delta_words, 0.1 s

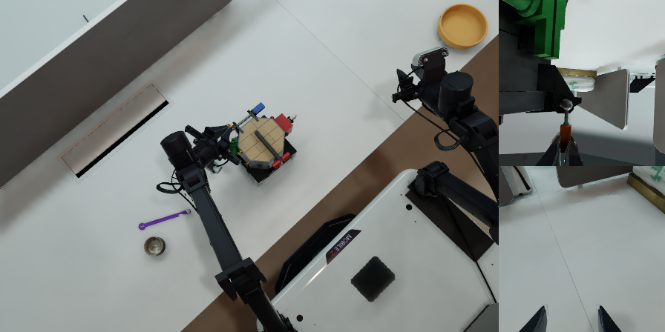R 384 931 453, -33 49 81, 93 3 35, 39. L -76 1011 326, 51 49 71, -82 3 57, 7. Camera 1200, -2 98 22, 100 2 0

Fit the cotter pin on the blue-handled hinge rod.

R right 10 down 5 away 5 cw 3 tipright 2 open 1 L down 8 away 1 tipaway 0 close 7
